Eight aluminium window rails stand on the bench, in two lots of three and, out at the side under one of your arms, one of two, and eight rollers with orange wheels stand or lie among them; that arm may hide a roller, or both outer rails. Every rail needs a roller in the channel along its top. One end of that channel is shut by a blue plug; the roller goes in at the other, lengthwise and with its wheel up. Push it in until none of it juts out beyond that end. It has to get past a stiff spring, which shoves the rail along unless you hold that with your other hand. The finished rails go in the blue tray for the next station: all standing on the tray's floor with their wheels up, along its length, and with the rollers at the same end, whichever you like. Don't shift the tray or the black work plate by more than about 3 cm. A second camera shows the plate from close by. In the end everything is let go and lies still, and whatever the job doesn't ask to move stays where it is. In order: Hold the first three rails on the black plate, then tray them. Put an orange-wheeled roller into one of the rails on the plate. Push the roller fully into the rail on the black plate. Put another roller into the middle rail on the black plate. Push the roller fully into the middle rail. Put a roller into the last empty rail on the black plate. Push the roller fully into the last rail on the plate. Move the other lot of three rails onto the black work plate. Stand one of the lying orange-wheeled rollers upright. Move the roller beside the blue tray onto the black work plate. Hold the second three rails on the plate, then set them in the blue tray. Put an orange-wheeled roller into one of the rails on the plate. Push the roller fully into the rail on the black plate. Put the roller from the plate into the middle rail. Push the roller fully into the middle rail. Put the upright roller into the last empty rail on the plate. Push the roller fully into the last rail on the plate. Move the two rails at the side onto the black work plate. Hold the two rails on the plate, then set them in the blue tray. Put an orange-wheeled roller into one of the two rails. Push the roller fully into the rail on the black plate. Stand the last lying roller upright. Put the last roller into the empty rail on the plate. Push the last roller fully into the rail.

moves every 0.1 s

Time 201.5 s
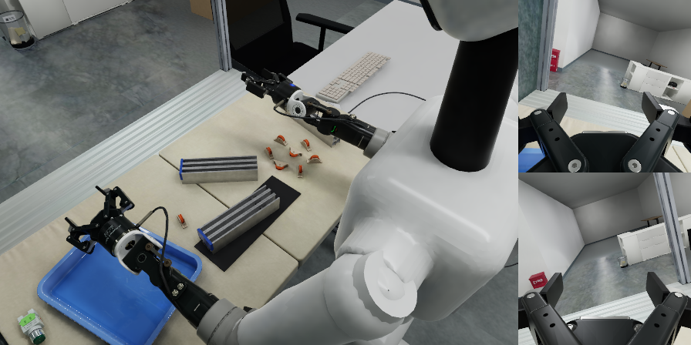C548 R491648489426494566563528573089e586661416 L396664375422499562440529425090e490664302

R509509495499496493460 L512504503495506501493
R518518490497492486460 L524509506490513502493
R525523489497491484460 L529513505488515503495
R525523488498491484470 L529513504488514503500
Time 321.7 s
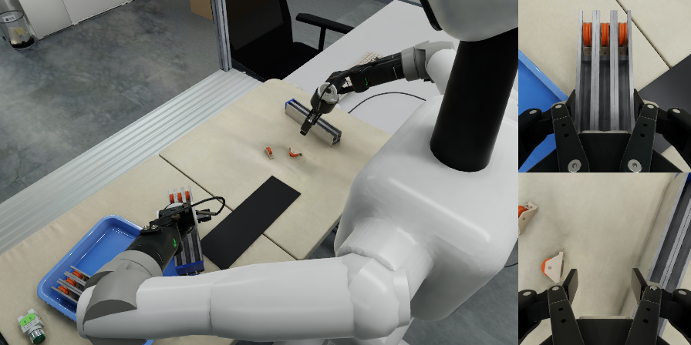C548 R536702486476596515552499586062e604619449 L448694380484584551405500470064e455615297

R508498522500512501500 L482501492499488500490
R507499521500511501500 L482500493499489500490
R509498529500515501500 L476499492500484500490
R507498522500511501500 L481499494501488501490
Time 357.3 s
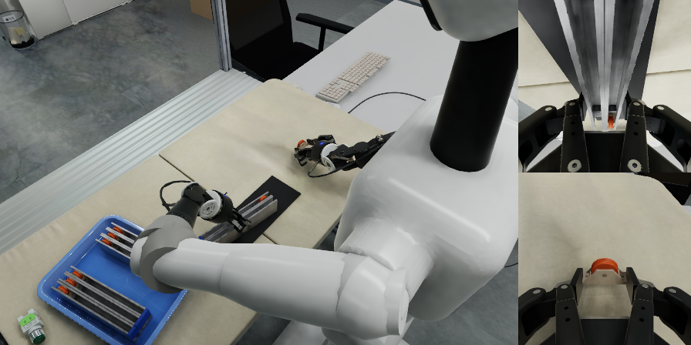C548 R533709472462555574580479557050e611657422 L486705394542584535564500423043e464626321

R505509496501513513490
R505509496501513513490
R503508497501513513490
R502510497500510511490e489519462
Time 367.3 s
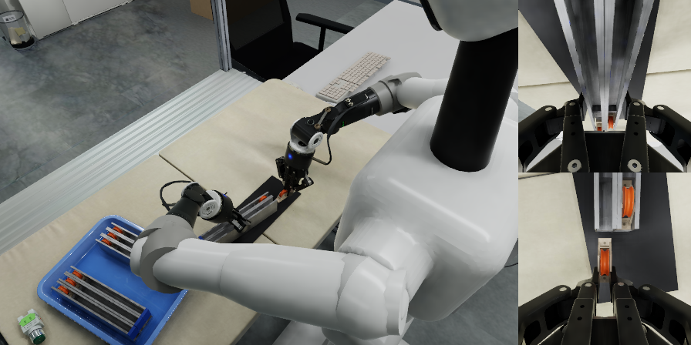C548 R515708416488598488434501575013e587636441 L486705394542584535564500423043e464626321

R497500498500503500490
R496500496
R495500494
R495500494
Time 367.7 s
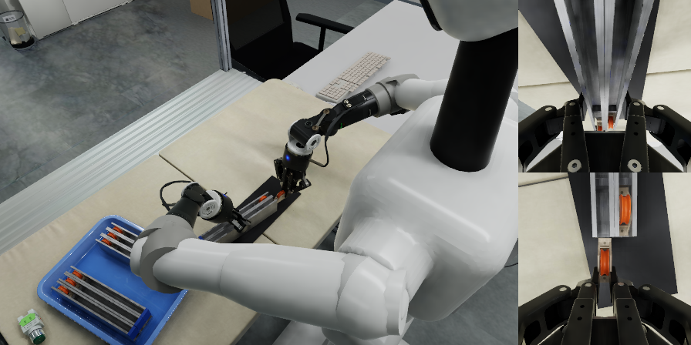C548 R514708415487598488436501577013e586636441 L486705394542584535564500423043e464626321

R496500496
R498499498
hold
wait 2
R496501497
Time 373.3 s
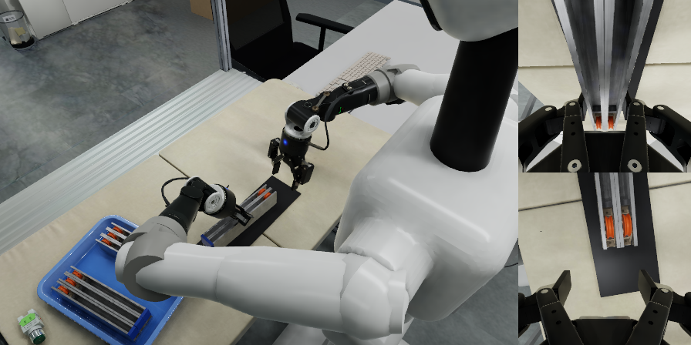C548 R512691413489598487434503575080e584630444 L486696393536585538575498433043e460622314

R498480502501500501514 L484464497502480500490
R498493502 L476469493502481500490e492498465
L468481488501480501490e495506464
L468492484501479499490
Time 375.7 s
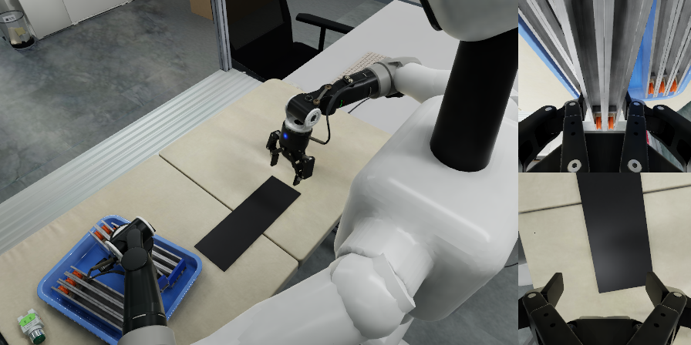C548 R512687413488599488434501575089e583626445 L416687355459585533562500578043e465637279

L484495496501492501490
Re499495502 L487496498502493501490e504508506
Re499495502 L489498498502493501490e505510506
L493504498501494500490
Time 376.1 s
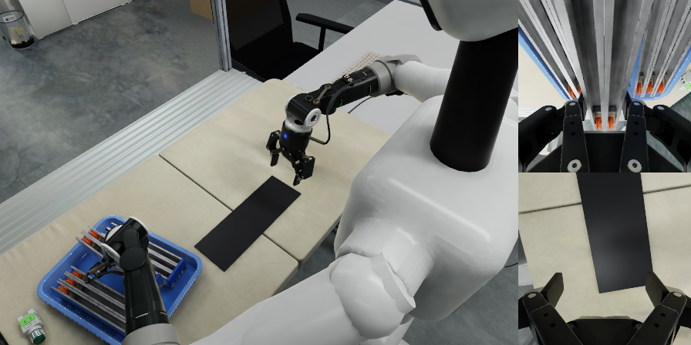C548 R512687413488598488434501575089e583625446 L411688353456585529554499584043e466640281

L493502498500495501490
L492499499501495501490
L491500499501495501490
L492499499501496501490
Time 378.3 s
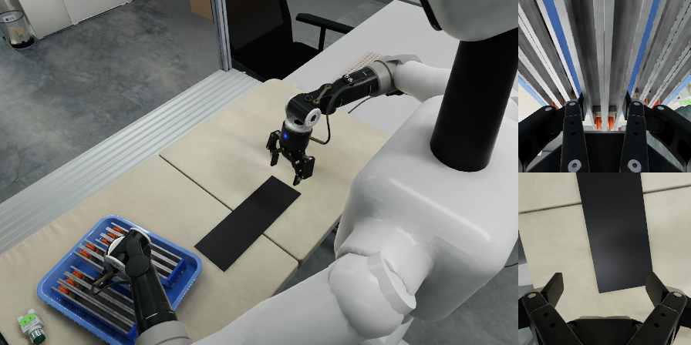C548 R512687413488599488434501575089e583625446 L409698352453584526547500588043e470646284

L501511500e509512505
L499510501e509512506
L502513501
L500509501
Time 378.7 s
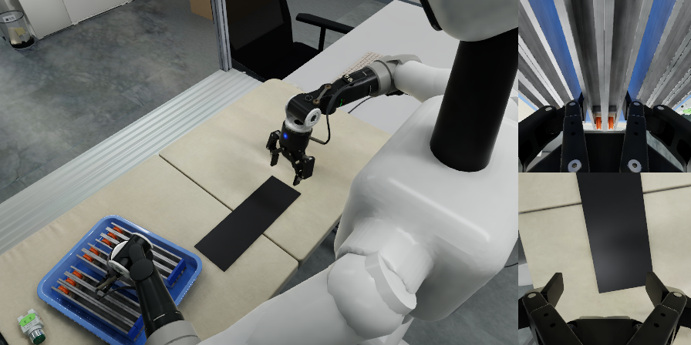C548 R512687413488599488434501575089e583625446 L409703352453584526547499588043e472649286

L500506500
L500505501
L499506500
L499506500e507508505
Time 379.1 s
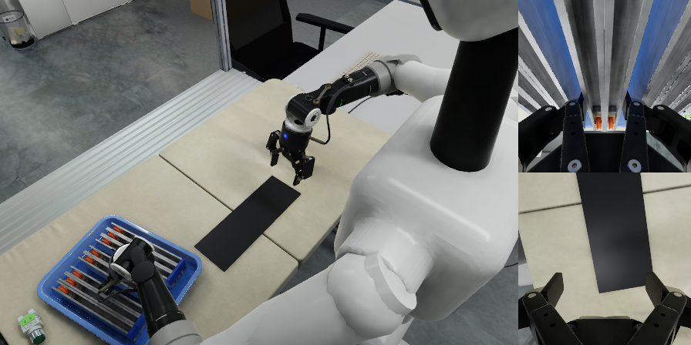C548 R512687413488599488434501575089e583625446 L408705352453584526547500588043e473650287

L499504500e507508505
L502503502
hold
hold
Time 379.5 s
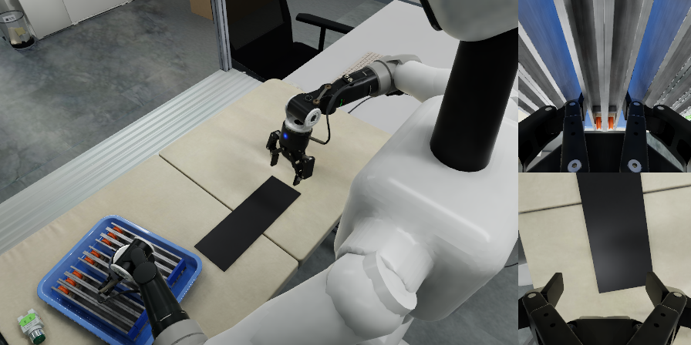C548 R512687413488599488434501575089e583625446 L408706352453584526547499588043e475652288

hold
L501500500500499500514
L501500500500499500507
L500500500500500500505
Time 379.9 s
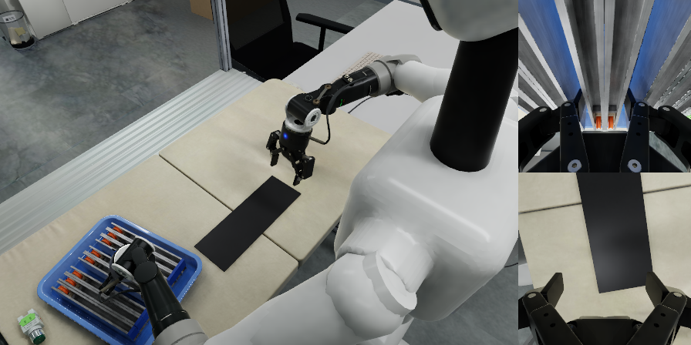C548 R512687413488599488434501575089e583625446 L408706352452584526547499588051e475652288

hold
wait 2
L500485499
L500469499
L497452500
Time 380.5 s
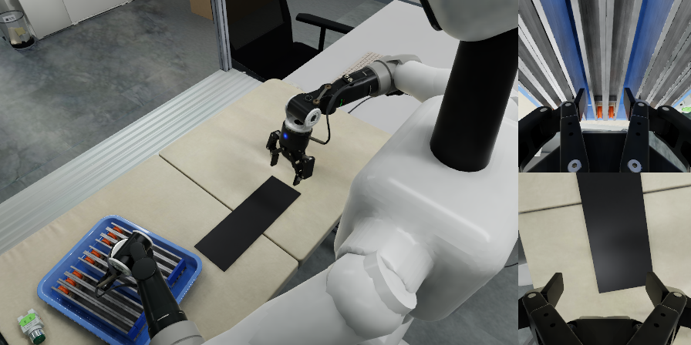C548 R512687413488599488434501575089e583625446 L409698352454585526547499588050e474650286

L497444500501500502500
L506454512506500508539e500500494
L516469523509500512539e513515500
L527494528508501508526
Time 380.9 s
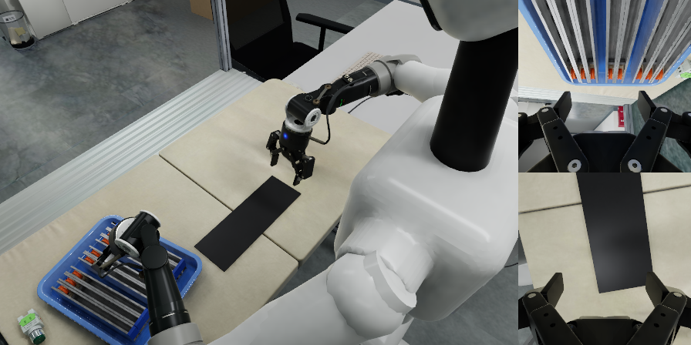C548 R512687413488599488434501575089e583625446 L413681358444576532547497588085e474651285

L523503525506501506507
L519506520505501504500
L516505516504500503500
L510504509e518516511
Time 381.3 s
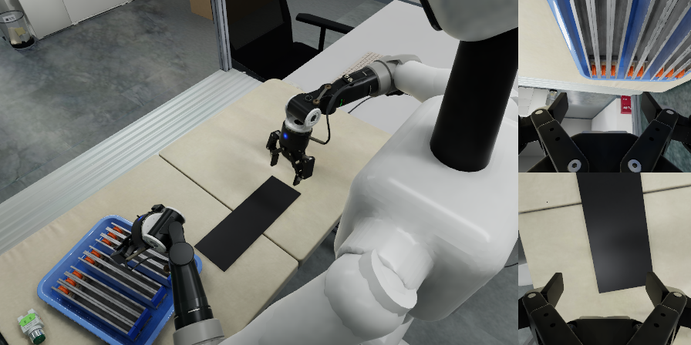C548 R512687413488599488434501575089e583625446 L419682365438570537547496588089e480657288

L510504508502500500500
L509503509503500501500
L508502508
L507502506501500501500e519513511
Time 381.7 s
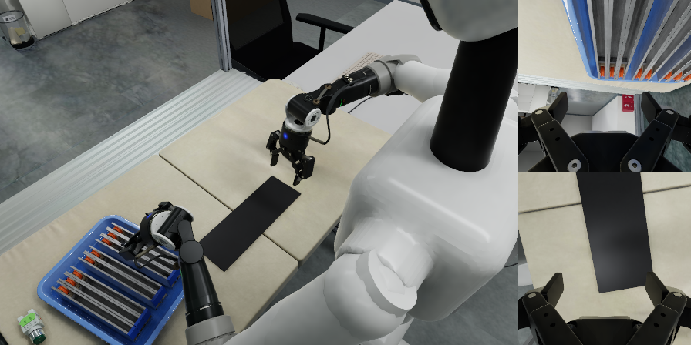C548 R512687413488599488434501575089e583625446 L422683368437568539547494588089e484660291

L506502506501500502500e523515513
L510506508502500500500
L507503506
L504501504501500501500
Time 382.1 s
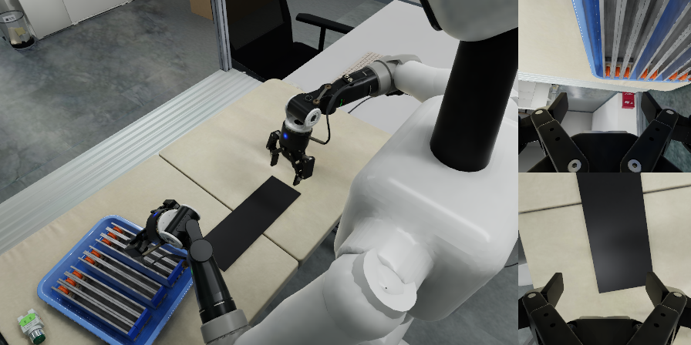C548 R512687413488599488434501575089e583625446 L424684370436566540547494588089e490665295

L503501502e514508508
L502501501e513507507
L504503502
hold
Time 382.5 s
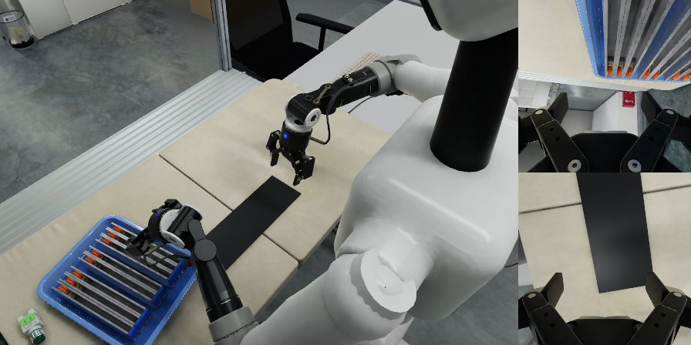C548 R512687413488599488434501575089e583625446 L425684371435565540548493588089e494666297

hold
hold
hold
hold
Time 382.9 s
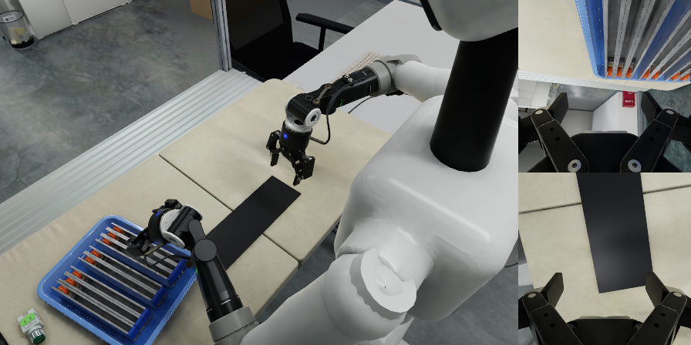C548 R512687413488599488434501575089e583625446 L425684371435565540548493588089e494666297

hold
hold
hold
hold
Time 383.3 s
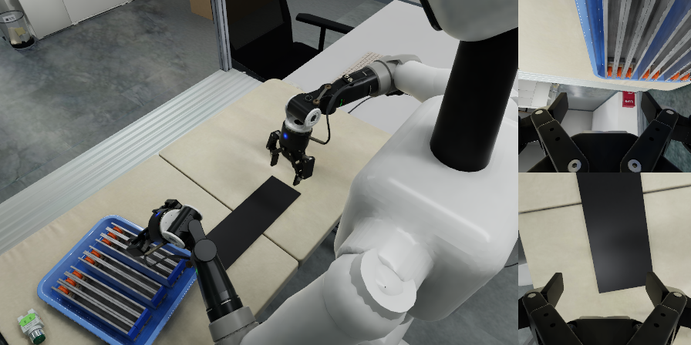C548 R512687413488599488434501575089e583625446 L425684371435565540548493588089e494666297

hold
hold
hold
hold
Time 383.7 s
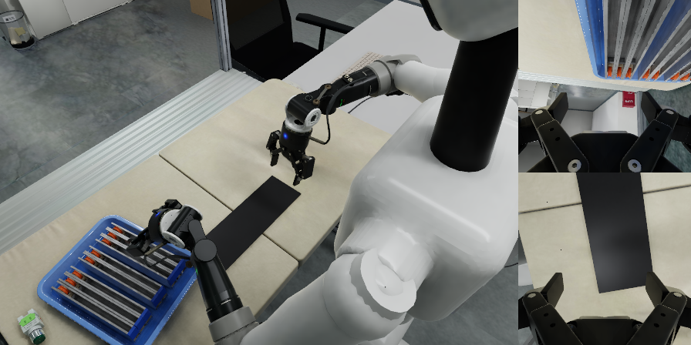C548 R512687413488599488434501575089e583625446 L425684371435565540548493588089e494666297

done
